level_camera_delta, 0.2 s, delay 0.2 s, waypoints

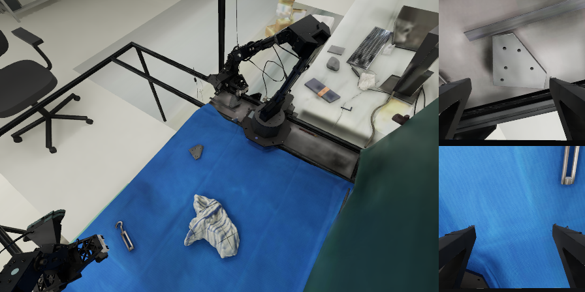R -347 629 5, -1 100 0, 78 1 63, 65. L 63 698 699, 1 100 0, -61 1 79, 65. Camera 761, 0 86 51, 100 0 0

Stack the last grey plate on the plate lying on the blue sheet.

R500500500500500500501 L515539525500502501501
